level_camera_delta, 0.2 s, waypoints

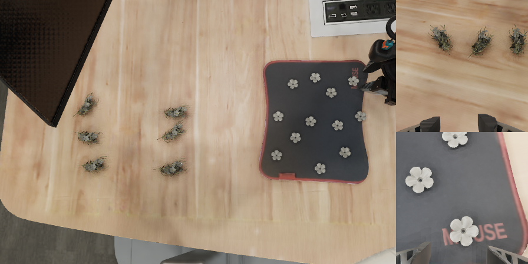R 226 800 296, -41 90 11, 26 0 97, 34. L -622 650 182, 66 73 19, 28 1 -96, 24. Camera 842, -16 96 24, 99 17 0

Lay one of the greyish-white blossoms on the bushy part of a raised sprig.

R500500500500500500499 L501507490501494495499
